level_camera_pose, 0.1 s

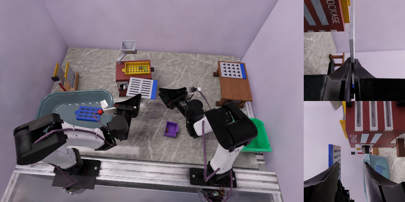R 55 702 449, -56 0 83, -1 100 0, 39. L -60 661 399, 12 0 99, 3 -100 0, 4. Camera 849, 1 87 50, 100 -1 0
R514675362444500583499600500039 L485665350512500599503400500004

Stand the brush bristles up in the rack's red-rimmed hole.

R514676362444500583500600500040 L484665351509500600500400500000
